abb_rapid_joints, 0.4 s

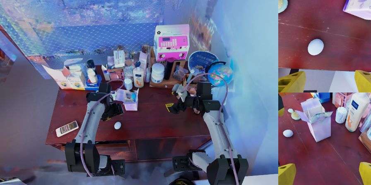R joints -3 67 59 -43 -49 -42, 290 -131 237, 45 73 -52, 85 -53 -1, 80. L joints -7 82 69 -71 11 -23, 255 178 146, 9 -21 -97, 26 -94 22, 62. Camera -97 50 974, 51 -2 -86, -5 -100 -1
T_ROB_R: MoveAbsJ [-3.1,67.2,58.7,-42.9,-48.9,-42.4], vmax, fine, tool0;
T_ROB_R: g_MoveTo 79.6;
T_ROB_L: MoveAbsJ [-6.6,82.0,69.0,-70.7,11.1,-23.1], vmax, fine, tool0;
T_ROB_L: g_MoveTo 62.3;

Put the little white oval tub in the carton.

T_ROB_R: g_MoveTo 80.1;
T_ROB_L: MoveAbsJ [-7.4,72.6,52.0,-54.3,8.1,-3.2], vmax, fine, tool0;
T_ROB_L: g_MoveTo 62.4;
